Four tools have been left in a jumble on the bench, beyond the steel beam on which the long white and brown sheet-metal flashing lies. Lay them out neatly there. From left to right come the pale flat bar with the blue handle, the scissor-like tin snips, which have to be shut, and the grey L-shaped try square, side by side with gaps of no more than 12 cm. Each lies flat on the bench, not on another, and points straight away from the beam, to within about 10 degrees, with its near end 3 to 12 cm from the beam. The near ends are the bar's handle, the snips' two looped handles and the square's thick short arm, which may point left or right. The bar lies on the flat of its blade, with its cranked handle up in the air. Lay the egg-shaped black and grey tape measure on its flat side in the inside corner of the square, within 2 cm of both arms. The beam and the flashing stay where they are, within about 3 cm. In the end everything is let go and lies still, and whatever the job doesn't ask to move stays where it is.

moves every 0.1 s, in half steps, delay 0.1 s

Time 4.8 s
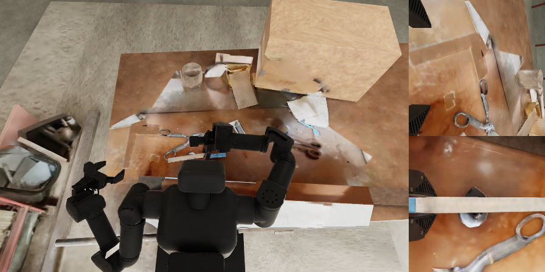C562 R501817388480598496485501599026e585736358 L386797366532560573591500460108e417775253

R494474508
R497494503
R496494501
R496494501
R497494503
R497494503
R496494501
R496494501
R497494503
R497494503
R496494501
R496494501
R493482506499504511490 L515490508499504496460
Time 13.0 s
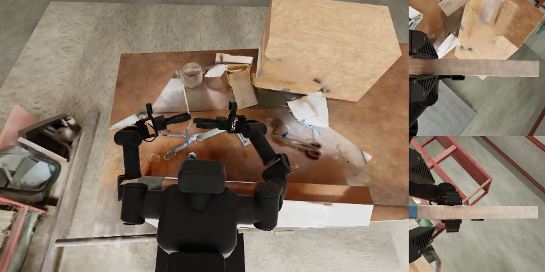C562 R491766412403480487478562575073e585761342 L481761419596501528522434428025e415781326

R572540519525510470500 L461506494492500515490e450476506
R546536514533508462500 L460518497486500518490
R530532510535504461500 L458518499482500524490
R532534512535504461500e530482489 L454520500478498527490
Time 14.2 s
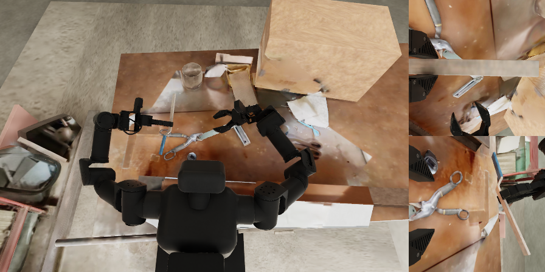C562 R514783421419558504499492600074e604747338 L453780416573565520567436462025e385751336

R535532515535486463500e506492498 L452538501481492530490
R535528513533484464500 L451540501484490531490e479438514
R539530514532480464500 L451546501484490531490e483440513
R537530515532478466500 L448546500484492533490
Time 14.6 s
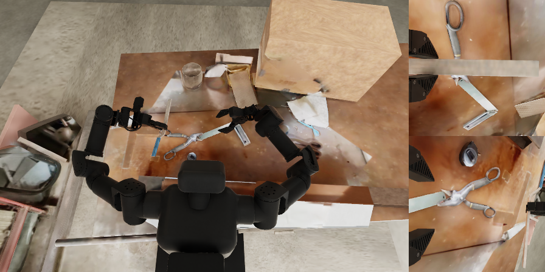C562 R520788423433574511484471594074e605745339 L444788416557580515581448473025e382742339

R540532516532478466500 L450548499484490533490
R540532516530476465500 L452546501486490533490
R540530516528474465500 L450550499487490535490
R540530518526472468500 L450552499487490535490e507476519
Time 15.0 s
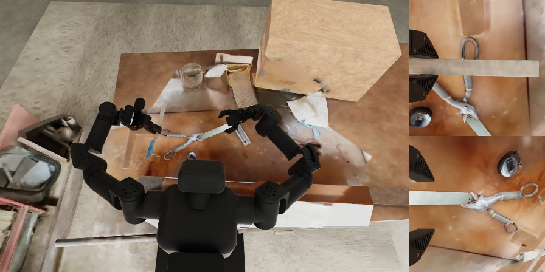C562 R527793426452585520454456577074e606741340 L431801415530595508595471485025e383736343

R542530517524470468500 L456550498488492532490e509480518
R543530519524468468500 L454546500492492531490
R540528518523466471500 L465546499492492525490
R540528518521466471500e491496511 L473544499493494521490
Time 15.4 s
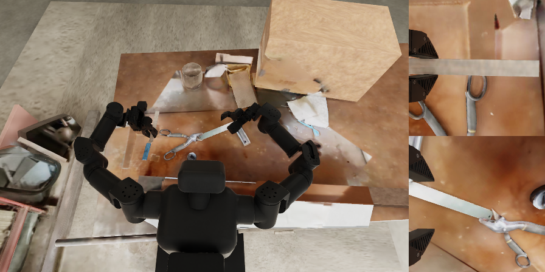C562 R534799429466590526427457554074e605739342 L422811415508600502599492493025e385734346

R541526520521466471500e487496514 L484542500497496513490
R538526518520464474500 L490540503498498509490
R540524518518462474500 L496524501
R540526518517462472500 L502504501
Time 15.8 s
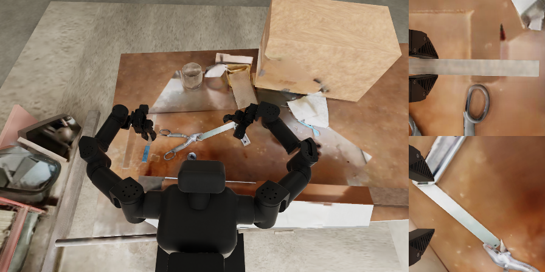C562 R542803432476592531408468523074e603736346 L420819414501600500600499495025e387736347

R538524518515460473500
R538524516513460473500
R538522518514460475500 Le496488499
R538522516514458475500 Le494486500
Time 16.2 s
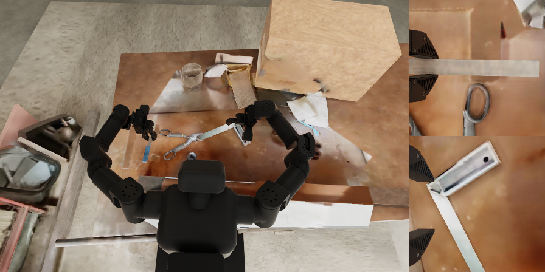C562 R547807435482592535402483494074e600733349 L420819414501600500600499495025e387736348

R538522516511460474500 L499496502
R535520513511462474500
R528516511509470481500
R522514506504476486500
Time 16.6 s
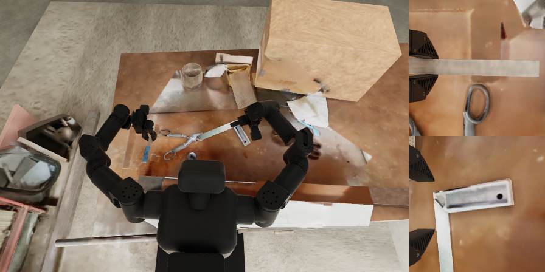C562 R554811438487591539406502465074e598729352 L419819414501600500600499495025e387735348

R516510504502488491500
R508506500
R504504499
R506504500
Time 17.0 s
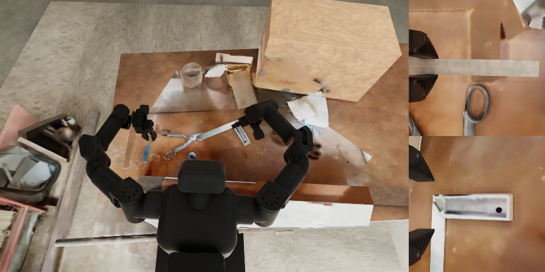C562 R555812439489591539410507457074e598728353 L420819415501600500600499495025e387735348

R506504500
R506506500
R506506498
R506504498
R506504500
R506506500
R506506500
R506506500
R506506500
R506506500 L500526500
R506506500 L499550498502498499490
R506506500 L500556492
R504504501 L502546491
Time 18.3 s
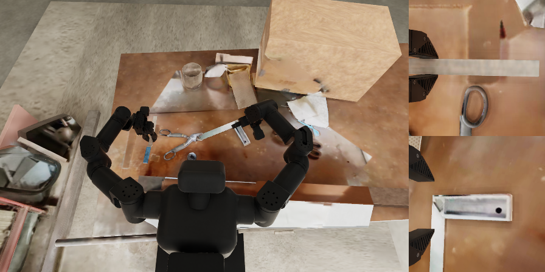C562 R556812439489591539410507457074e598728353 L419826415502600501600499496025e387737348

L501532498
L503526497
L501516498500500500524
L499508498500500500524
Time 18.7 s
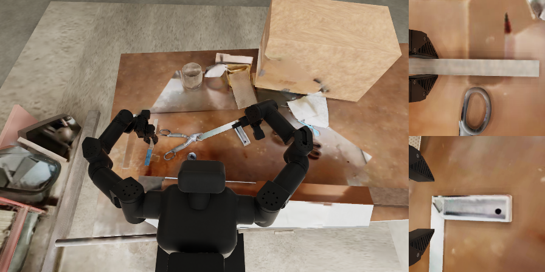C562 R556812439489591539410508458074e598728353 L420830414502600501600498496026e388739347

L499504498500500500520
L496506495499500502508
L495506495
L496508495
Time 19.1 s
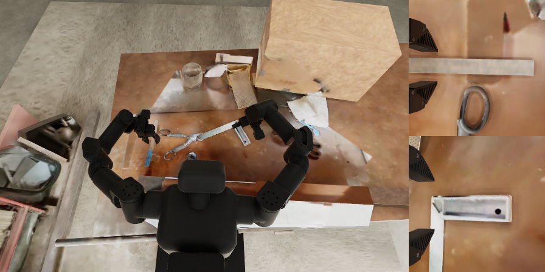C562 R556813439489591539410507458074e598728353 L420830415502600502600498496047e388739347

L496508495
L496508495
L496508495
L496508495
L496508495
L498506494
L499504496
hold
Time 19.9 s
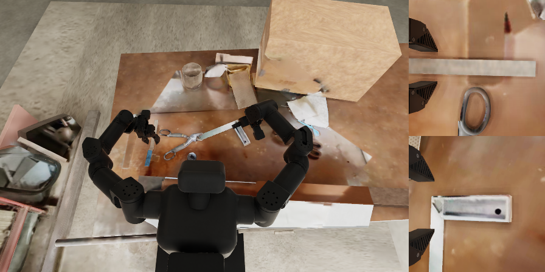C562 R556813439489591539410507458074e598728353 L420831415502600501600498496047e388739347

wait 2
L499478498
L499456498
L503424503504504499540
L505406503504508499540
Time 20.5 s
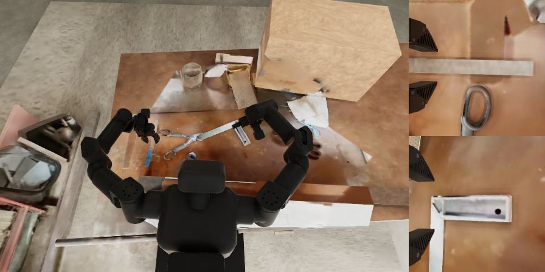C562 R556813439489591539410507458074e598728353 L420823414502600501600498496056e386737347

L529426508515524500540
L549456511525538501533
L566482505525544499522
L566494505523544502512
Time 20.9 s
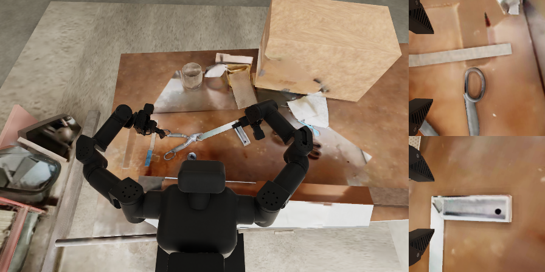C562 R556813439489591539410507458074e598728353 L428812417503599515596502473104e384734345

L567500502520544505505
L573500502519546507500
L573500502513548509500
L575500502509548510500e528488532
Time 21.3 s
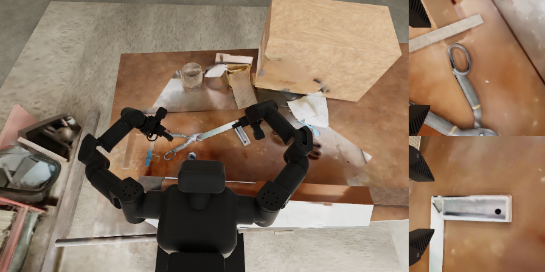C562 R556813439489591539410507458074e598728353 L440813418504596526584511447108e386736347

L574498506505548511500e536476540
L570500505502548514500
L569500504497548513500
L569500502493548512500
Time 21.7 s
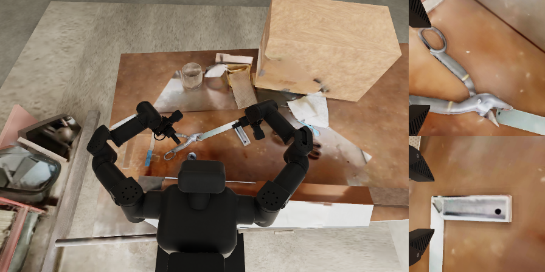C562 R556813439489591539410507458074e598728353 L455813420506596527560519422108e395732355

L563500503489544513500e557438547
L559500504489542511500e560434544
L536500511493534510500
L523500508494524508500
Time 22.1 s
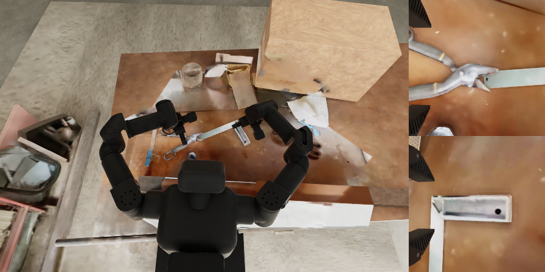C562 R556813439489591539410507458074e598728353 L469813420506598518530515406108e406723364

L509500504497512503500
hold
hold
hold
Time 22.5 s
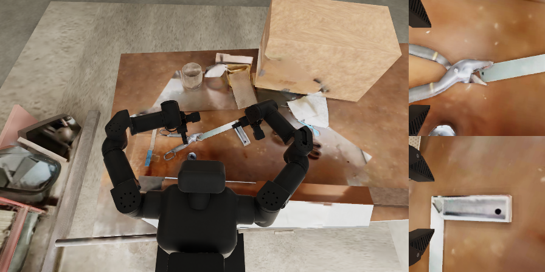C562 R556813439489591539410507458074e598728353 L471813421505599515522514403108e411719366

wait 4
L501530498488500503500
L503558495479502506500
L501578496477502508500
L497586497479500508500
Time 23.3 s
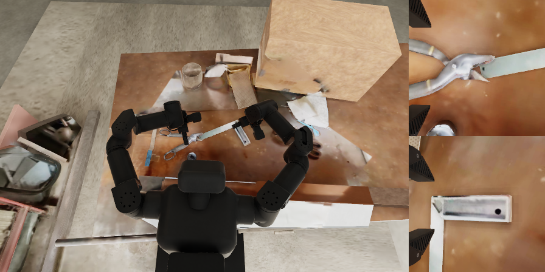C562 R556813439489591539410507458074e598728353 L472823420503600504520503402108e417722368

L498574499489500505500
L496558499
L499538498
L501528498
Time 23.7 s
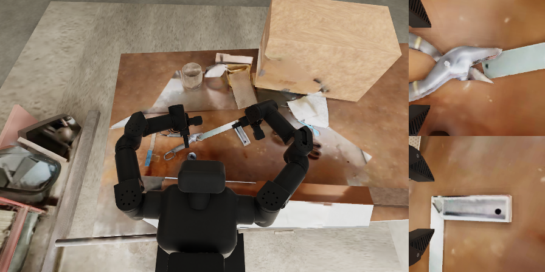C562 R556813439489591539410507458074e598728353 L472834420501600499520499402108e423727369

L502516499500500500495e503520497
L502508499500500500495e499516498
L503502497498498499486
L499500498498498501488
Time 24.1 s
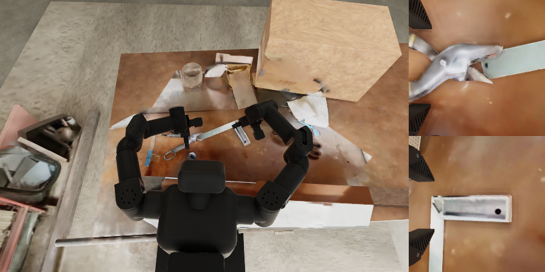C562 R556813439489591539410507458074e598728353 L472836420501600498520498402103e424730369

L493494504500514500479
L490490507500528500484
L484490509501532502477
L484490509501534502483
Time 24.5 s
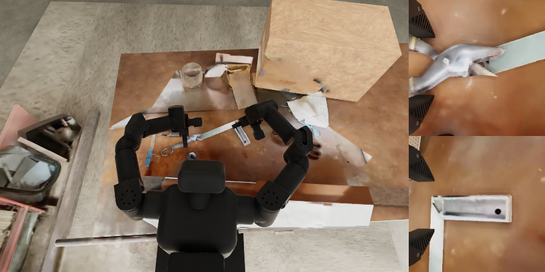C562 R556813439489591539410507458074e598728353 L471834421501600498504498400081e422728369

L484492511500536500476
L482494511500536500482
L488496508501518502471
L492500502501502502478
